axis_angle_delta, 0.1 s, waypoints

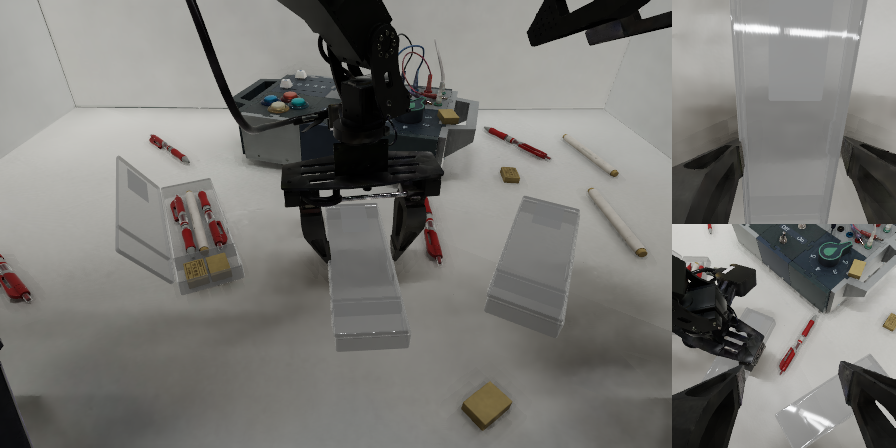R 211 -163 255, 60 41 -69, 49 -87 -9, 68. L 232 -17 34, 1 -4 -100, 6 -100 4, 66. Camera -104 13 312, 81 0 -59, -1 -100 0

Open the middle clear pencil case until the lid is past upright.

right position: 0.0 0.0 0.1; rotation: 0.69 -0.63 -0.36 0.1
left position: -0.2 0.3 -0.3; rotation: 0.65 0.75 -0.13 0.6; gripper: 5.9
